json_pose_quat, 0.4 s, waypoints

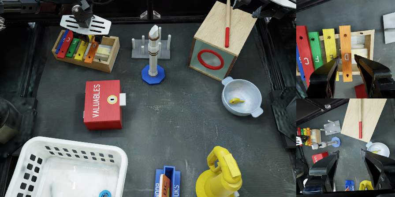R 148 -211 332, 43 24 -87, -19 -92 -35, 45. L 274 195 81, 26 -6 -96, -24 -97 0, 32. Camera -296 21 770, 45 -1 -89, -2 -100 -1
{"right": {"position": [0.148, -0.211, 0.332], "rotation": [0.155, -0.958, 0.131, -0.203], "gripper": 0.045}, "left": {"position": [0.274, 0.195, 0.081], "rotation": [0.015, 0.983, -0.122, 0.133], "gripper": 0.032}}

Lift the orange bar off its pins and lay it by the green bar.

{"right": {"position": [0.148, -0.211, 0.331], "rotation": [0.155, -0.958, 0.130, -0.203]}, "left": {"position": [0.271, 0.197, 0.065], "rotation": [0.013, 0.984, -0.123, 0.130], "gripper": 0.031}}
